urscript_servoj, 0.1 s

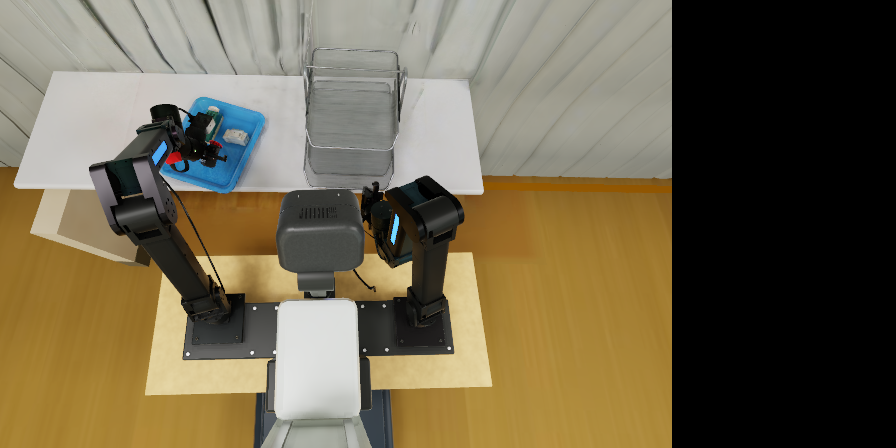R joints 23 116 15 78 10 100, 347 -121 96, 88 22 -43, 44 -1 90, 7. L joints 14 114 76 -30 15 31, 437 332 125, 38 -14 -91, 32 95 -1, 33. Camera -49 -29 972, 31 -1 -95, 1 -100 1
servoj([0.4006, 2.0228, 0.2655, 1.3577, 0.1671, 1.7371]) # right
rq_move(233) # right
servoj([0.2411, 1.9918, 1.3302, -0.5270, 0.2649, 0.5480]) # left
rq_move(154) # left

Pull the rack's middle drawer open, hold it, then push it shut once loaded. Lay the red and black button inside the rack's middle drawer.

servoj([0.4194, 2.0191, 0.2419, 1.3752, 0.1821, 1.7502]) # right
rq_move(255) # right
servoj([0.2152, 1.9514, 1.3143, -0.5439, 0.2588, 0.5311]) # left
rq_move(255) # left
